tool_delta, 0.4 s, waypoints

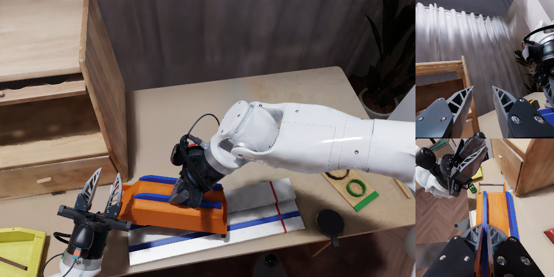R -73 654 269, -63 75 -21, 5 31 95, 8. L -209 595 289, 26 -39 88, 96 23 -18, 33. Camera 817, 0 84 55, 100 0 0

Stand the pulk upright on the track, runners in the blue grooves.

R482536423520528541492 L506561510494509547512
